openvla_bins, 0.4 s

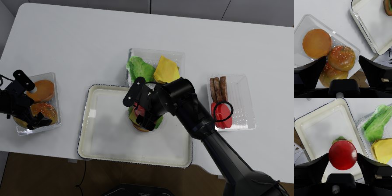R 6 35 683, -26 20 95, 48 -82 31, 82. L -344 43 709, 28 26 93, 72 58 -38, 98. Camera 759, 1 -33 -95

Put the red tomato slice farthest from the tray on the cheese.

126 132 138 126 129 127 199 128 128 128 128 128 128 252
